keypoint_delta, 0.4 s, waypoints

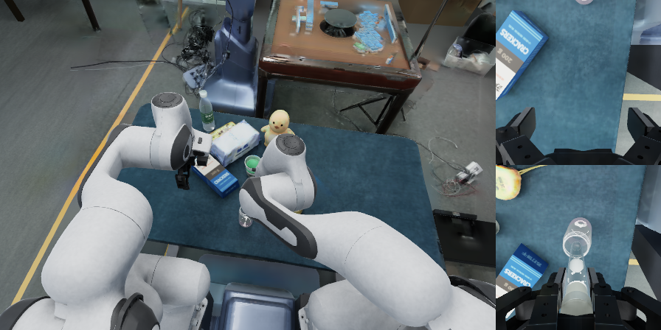R 49 828 435, -19 98 11, -14 8 -99, 20. L -170 786 483, 1 100 0, -9 0 -100, 85. Camera 1098, 2 83 56, 100 -3 0

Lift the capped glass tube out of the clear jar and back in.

R494548503496502482501499521
